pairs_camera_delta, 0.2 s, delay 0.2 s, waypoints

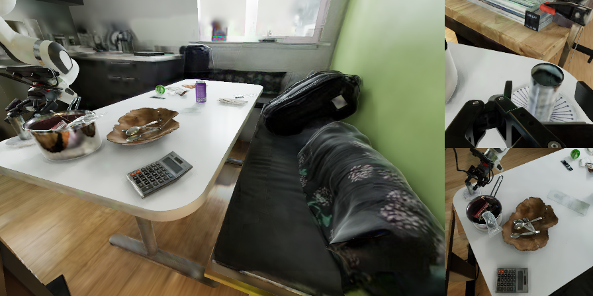R -684 -88 603, -2 82 -57, -100 -3 0, 71. Camera 314, 3 -86 -50

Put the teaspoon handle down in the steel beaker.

position x=+1 y=-6 z=-1 rotation rx=-0.3 ry=-0.4 rz=+0.1 grip=-1
